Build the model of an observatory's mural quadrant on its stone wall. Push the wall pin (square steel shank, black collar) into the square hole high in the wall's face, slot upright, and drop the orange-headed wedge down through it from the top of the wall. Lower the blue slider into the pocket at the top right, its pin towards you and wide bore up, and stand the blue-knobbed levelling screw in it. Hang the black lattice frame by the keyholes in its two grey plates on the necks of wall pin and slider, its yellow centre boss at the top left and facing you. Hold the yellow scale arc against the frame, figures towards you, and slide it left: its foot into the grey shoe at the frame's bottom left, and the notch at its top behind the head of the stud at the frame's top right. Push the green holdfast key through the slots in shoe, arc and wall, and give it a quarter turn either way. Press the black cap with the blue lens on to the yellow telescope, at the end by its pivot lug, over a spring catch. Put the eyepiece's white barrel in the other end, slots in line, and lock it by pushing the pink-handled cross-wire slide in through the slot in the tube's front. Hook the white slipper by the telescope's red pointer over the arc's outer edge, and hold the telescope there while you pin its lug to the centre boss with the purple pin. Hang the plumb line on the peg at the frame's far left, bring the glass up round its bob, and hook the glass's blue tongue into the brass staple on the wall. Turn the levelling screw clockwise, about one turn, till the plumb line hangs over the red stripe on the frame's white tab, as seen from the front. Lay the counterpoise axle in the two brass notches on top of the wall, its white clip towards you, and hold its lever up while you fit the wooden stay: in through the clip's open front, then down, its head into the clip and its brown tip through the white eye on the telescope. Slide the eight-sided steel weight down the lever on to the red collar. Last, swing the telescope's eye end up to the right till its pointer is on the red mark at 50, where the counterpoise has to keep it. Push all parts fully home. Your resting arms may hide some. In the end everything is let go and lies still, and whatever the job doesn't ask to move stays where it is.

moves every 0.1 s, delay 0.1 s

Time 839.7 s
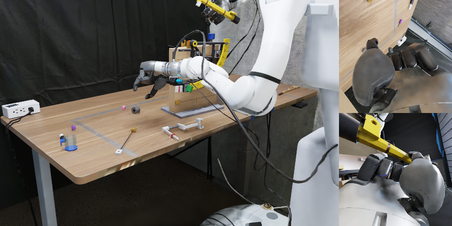C519 R544511626502482402550415516019e656510652 L469595578448585489417453529043e557567477

L473501494501493496500
L474502493501493496500
L470507491502491494500
L463507487502489493500
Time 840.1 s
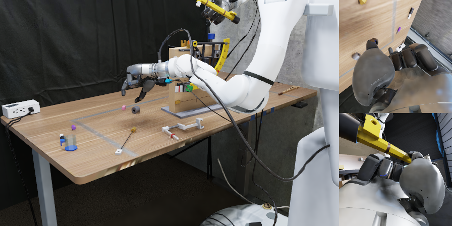C519 R544511625502482402550415517019e656510652 L459598574457589485411460520043e553567483

L474502492502493496500
L474501492502493496500
L470506489502491494500
L463506486502489493500
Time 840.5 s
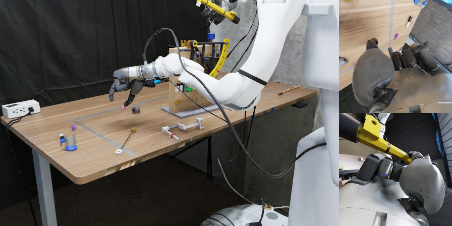C519 R544511625502482402550415517019e656510652 L446602569468593482405468507043e548567489

L474502491502493496500
L475501491502493496500
L471505487503491494500
L465505484503489494500
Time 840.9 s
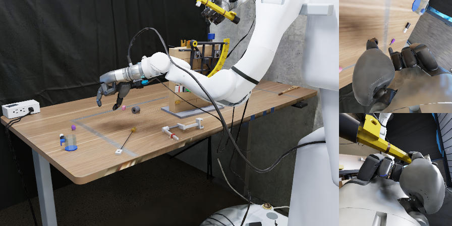C519 R544511625502482402550415517019e656510652 L437604565476595481403475497043e544565495

L475501489502492496500
L476502489502492496495
L472504486503491495495
L467505482503489494500
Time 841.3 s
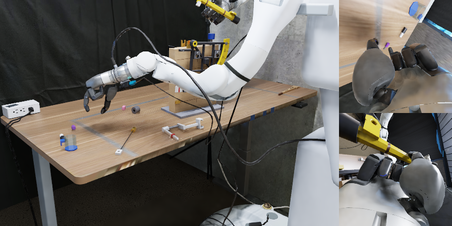C519 R544511625502482402550415517019e656509652 L427607559485597481403482485038e538563501

Re501495501 L476500489503493497500
Re501495501 L476500489503493497500
L472504485503491495500
L469503482503489494500
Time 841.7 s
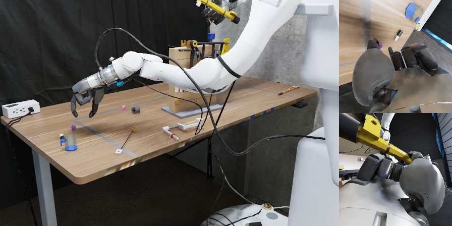C519 R544511626502482402550415516019e657509652 L417610553494598482404489473038e532558508

L476499489503493497500
L480499493503494497500
L483502492502494497500
L484500492502495497500
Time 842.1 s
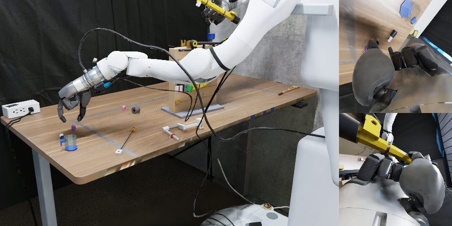C519 R544511625502482402550415517019e657509652 L409611548500599485407495464038e526551514

L486499495502496498500
L488499495502496498500
L491499497501497499500
L492499498501498499500
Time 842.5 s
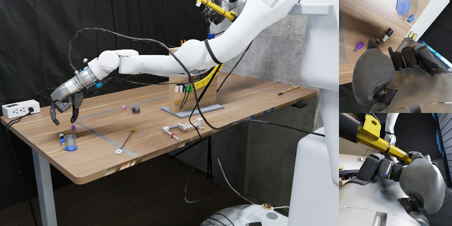C519 R544511625502482402550415517019e657508652 L404611545504599486409498459038e521545519

L493500498501498499500
L493500498502498499500
L493500498502498499500
L495499499
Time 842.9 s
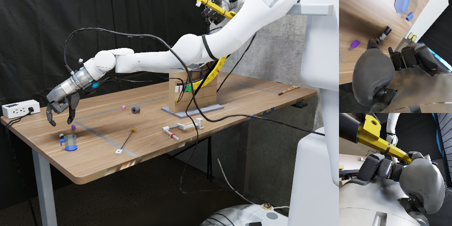C519 R544511625502482402550415517019e657508652 L402612544506599487410499457038e519542521

L498498501
L499498502
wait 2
L504508493501499499500
L507516486501498499500
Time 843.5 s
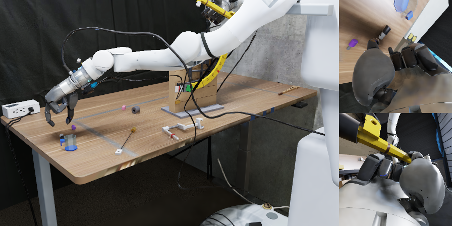C519 R544511625502482402550415517019e657508652 L402612544506599489410500456038e519542521

L507516486
L506514488
L504512490501499500500
L503510491
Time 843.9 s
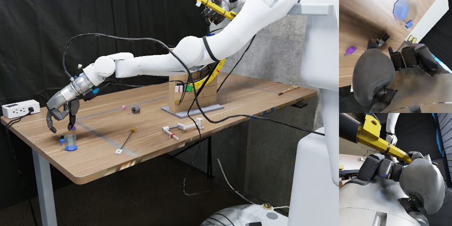C519 R544511625502482402550415517019e657508652 L404618539507599490411502454038e520545518

L502510494
L501509496
L502509497
L502508499
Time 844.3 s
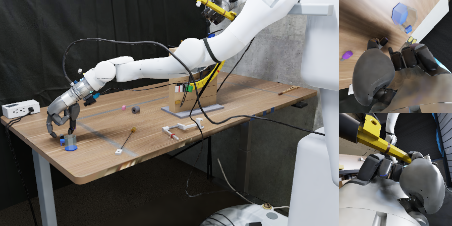C519 R544511625502482402550415517019e657508652 L404621537507599489411501454038e521545518

L502509499
L502508500
L501506501
L500504501
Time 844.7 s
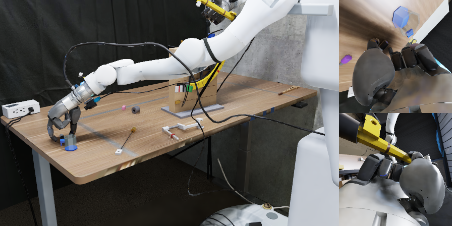C519 R544511625502482402550415517019e657508652 L405624537507599489411501454038e521545518

hold
L499502503501500500481
L498503504501500500481
L499502504500500500477
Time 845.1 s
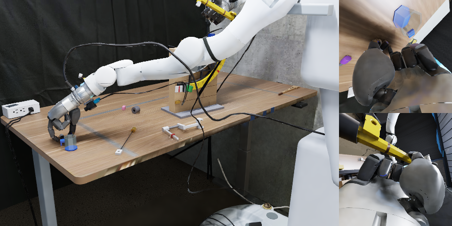C519 R544511625502482402550415517019e657508652 L404625537507599490411501454017e520544519

L500500503500500500483
L500500502500500500488
L500500501500500500488
L500500501500500500488
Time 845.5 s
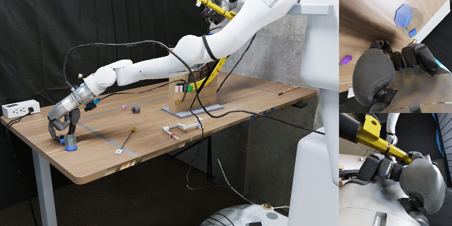C519 R544511625502482402550415517019e657508652 L404625538507599490411502454015e520544520

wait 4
L500486500
L501472500
L503464505500504505490
L508465509501507508490
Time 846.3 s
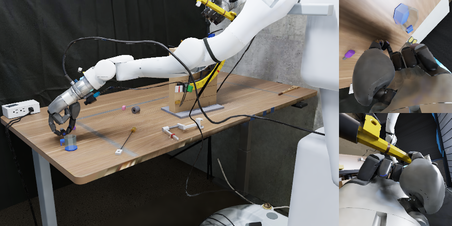C519 R544511625502482402550415517019e657508652 L404615540505599491411500455015e523548515

L517470516501511511490
L521473518501513514490
L525474520501514515490
L525474519501513514490
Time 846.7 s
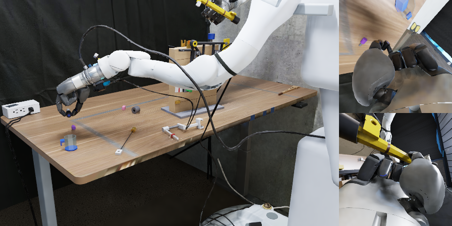C519 R544511625502482402550415517019e657508652 L411601548485599494406484471015e533559503

L526472519501513514490
L526471519501513514490
L528470518501514514490
L528470518501514514490
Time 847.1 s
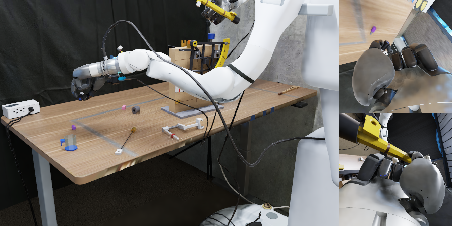C519 R544511625502482402550415517019e657508652 L421588558464593502407464488015e543564491

L529468517502513514490
L531468518502513514490
L532466518501514514490
L533466518501514514490
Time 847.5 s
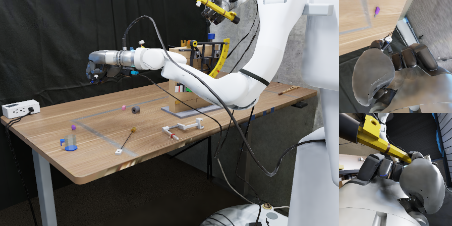C519 R544511625502482402550415517019e657508652 L435571568445582515418443506015e551566480

L534464517501513514490
L535464517501513514490
L535463517502514514490
L534462517502514514490
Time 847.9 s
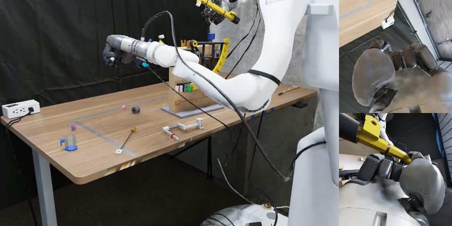C519 R544511625502482402550415517019e657508652 L447557575434570528431429517015e555564472

L534462517501514514490
L534460517501514514490
L533460517502514514490
L533459518502514514490
